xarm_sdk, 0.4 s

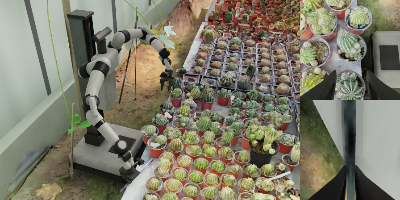R 374 -502 20, -3 3 -100, 94 -33 -4, 11. L 392 82 295, 0 -61 -79, -100 0 0, 42. Camera 846 -1447 1299, -29 77 -56, 94 35 0
right.set_servo_cartesian([374.4, -501.5, 19.6, -177.8, -1.0, 70.9])
right.set_gripper_position(106)
left.set_servo_cartesian([392.4, 81.8, 294.6, -179.8, -37.5, -90.0])
left.set_gripper_position(397)

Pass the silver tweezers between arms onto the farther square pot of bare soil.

right.set_servo_cartesian([377.3, -513.7, 45.5, -178.5, -0.2, 70.4])
right.set_gripper_position(0)
left.set_servo_cartesian([392.2, 82.0, 294.3, -179.7, -37.5, -90.0])
left.set_gripper_position(393)
